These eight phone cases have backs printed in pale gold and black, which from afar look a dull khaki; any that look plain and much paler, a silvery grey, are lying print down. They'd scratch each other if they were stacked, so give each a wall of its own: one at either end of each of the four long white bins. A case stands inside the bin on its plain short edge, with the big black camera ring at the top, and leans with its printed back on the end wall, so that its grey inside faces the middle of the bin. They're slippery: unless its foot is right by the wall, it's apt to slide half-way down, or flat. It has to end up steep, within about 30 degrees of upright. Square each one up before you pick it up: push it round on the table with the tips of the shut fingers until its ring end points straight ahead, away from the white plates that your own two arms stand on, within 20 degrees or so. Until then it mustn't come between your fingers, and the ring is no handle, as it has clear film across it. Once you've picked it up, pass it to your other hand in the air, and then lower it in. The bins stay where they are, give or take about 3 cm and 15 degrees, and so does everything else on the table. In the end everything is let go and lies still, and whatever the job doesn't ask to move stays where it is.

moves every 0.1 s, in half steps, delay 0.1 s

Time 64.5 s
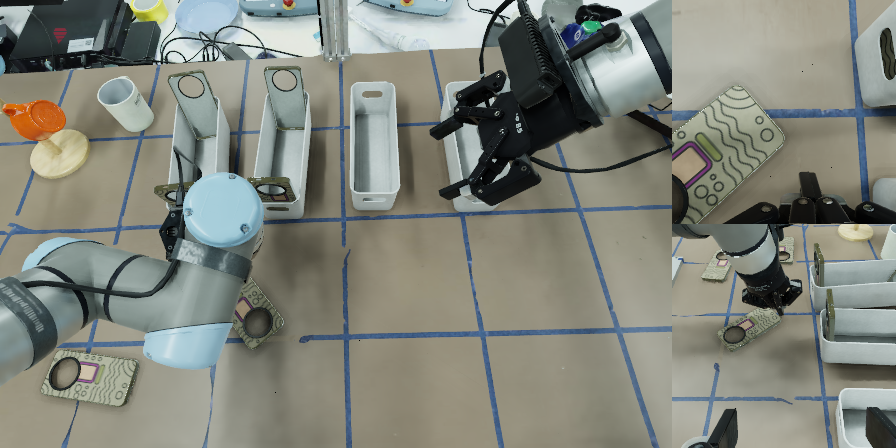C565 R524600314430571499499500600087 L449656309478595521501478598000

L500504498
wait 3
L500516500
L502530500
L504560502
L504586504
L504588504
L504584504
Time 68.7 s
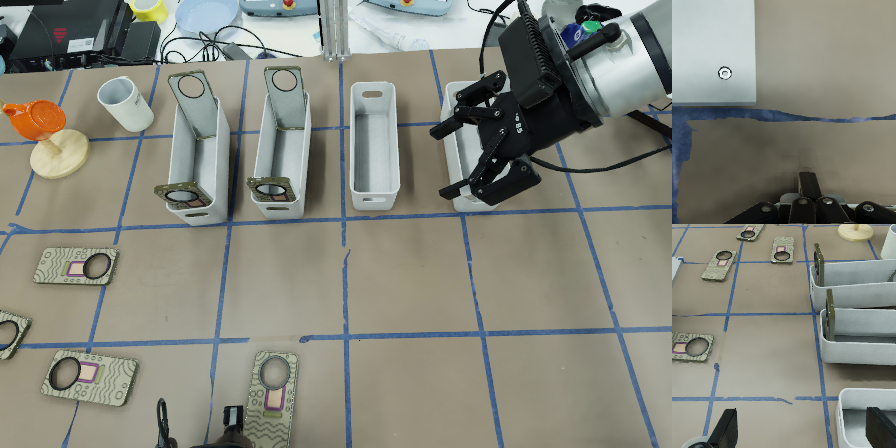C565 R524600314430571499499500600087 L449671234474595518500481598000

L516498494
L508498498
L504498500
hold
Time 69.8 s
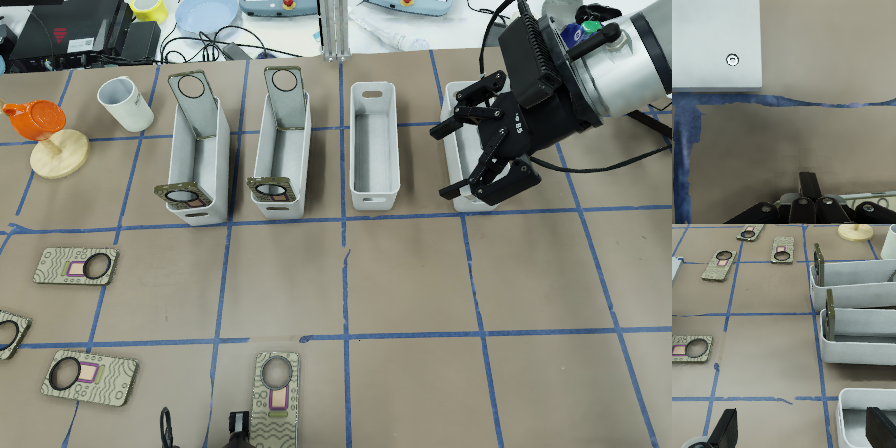C565 R524600314430571499499500600087 L451667233476595520502480598000

L512464520484564500540
L520480526480586498540
L524492530478600496540
L528498534476608496540
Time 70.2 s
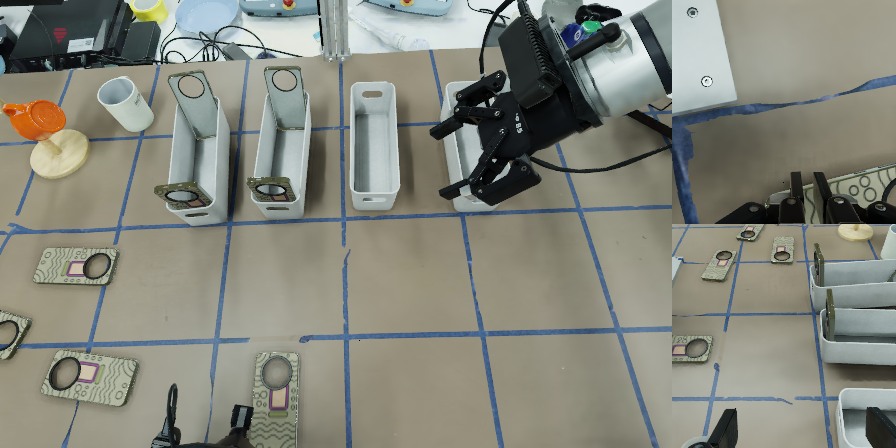C565 R524600314430571499499500600087 L452663235480596519524486596019

L528502534474614496540
L530504534474616496540
L530504534474618496540
L530504536474618494539
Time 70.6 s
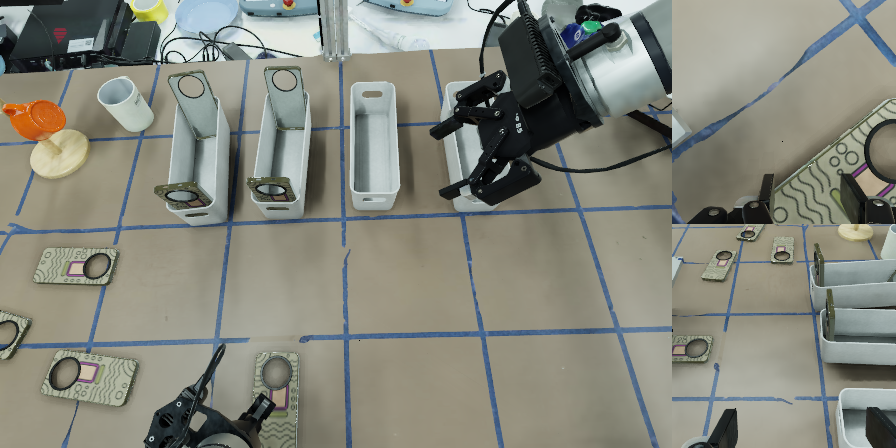C565 R524600314430571499499500600087 L456663239490598515569496572063

L530504536474618494525
L528504534474614494512
L526504532476608496508
L522504526480588496500
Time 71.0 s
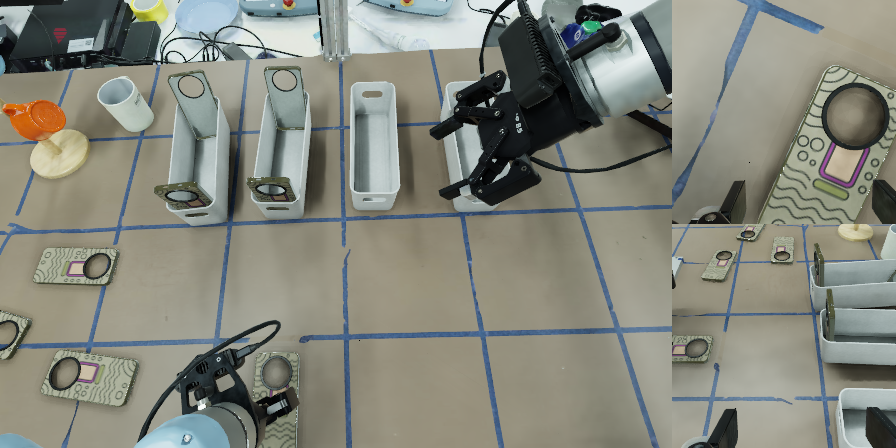C565 R524600314430571499499500600087 L459663243497600508593500537087

L518504520484568496500
L512504514490544498500
L506502508494526498500
L502502504496514500500
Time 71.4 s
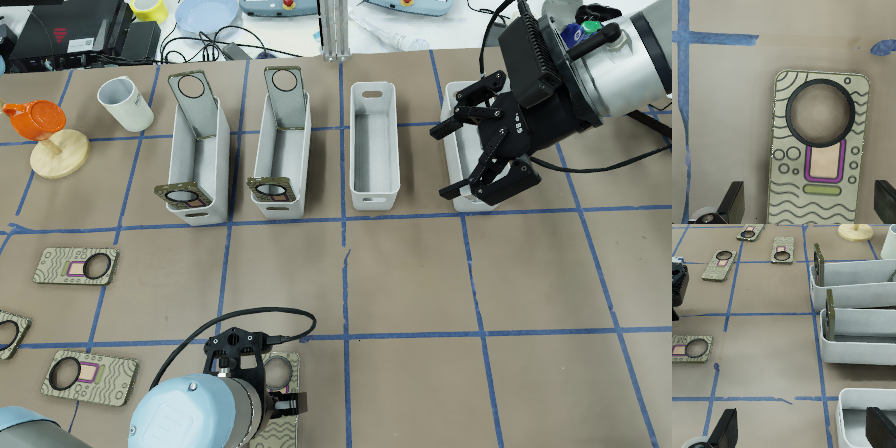C565 R524600314430571499499500600087 L462663246500600501600500505088

L500500502498508500500
L500500500
hold
hold
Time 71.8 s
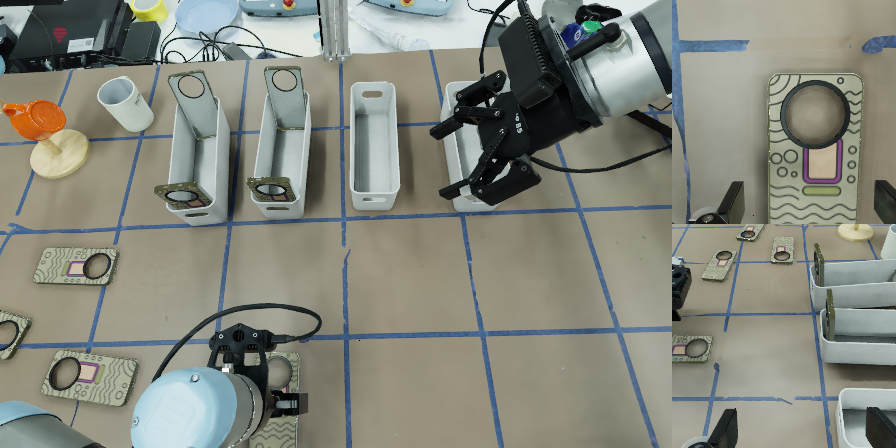C565 R524600314430571499499500600087 L462663246500600500600500502088

hold
R500500500498504500500 L504512494
R498500500494506500500 L510522488
R498500500486514500500 L514542482500502500500
R496500498476522502500 L514558478
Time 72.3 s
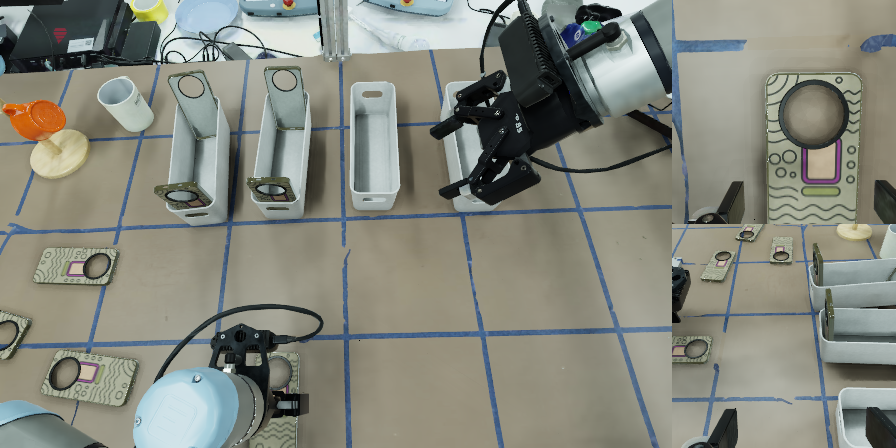C565 R524600314430571499500502600087 L463665245500600500600500501088

R494500498464534502500 L512562482
R492500498452544502500 L508560486
R492500498438558503500 L504544490
R490500498428566503500 L502530494
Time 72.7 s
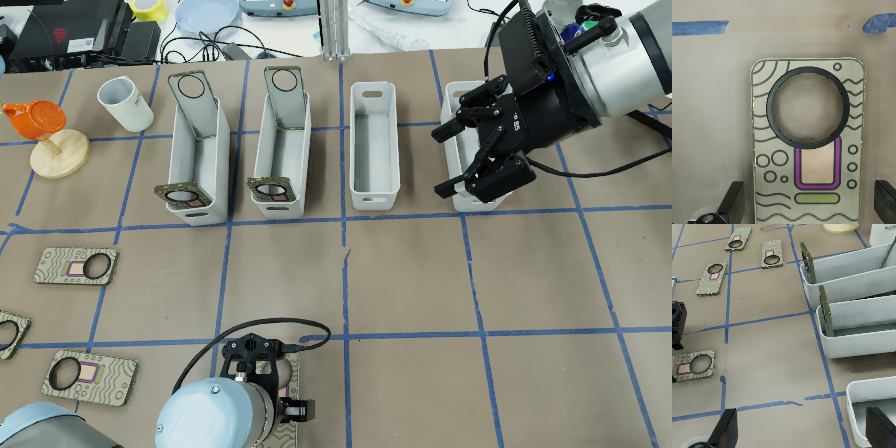C565 R523600314429570498515517597087 L464672244500600500600500500088

R490498500422574503500 L500516496500502500460
R490498500418576501500 L500506498500502500460
R488498500416578501500 L498500498500502500460
R488498500414578501500
